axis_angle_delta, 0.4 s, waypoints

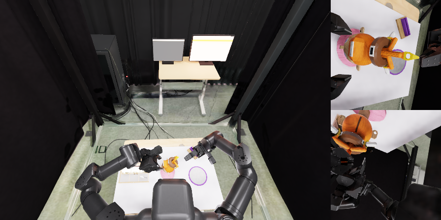R 391 -146 240, -45 87 -21, -29 8 95, 0. L 377 35 191, 2 -65 -76, -99 -12 7, 74. Camera -42 38 1211, 68 -4 -73, -3 -100 2

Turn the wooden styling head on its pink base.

right position: 0.0 0.0 0.0; rotation: 0.93 -0.25 -0.26 0.1
left position: 1.3 0.0 0.0; rotation: 0.60 -0.53 -0.60 7.6; gripper: 7.5
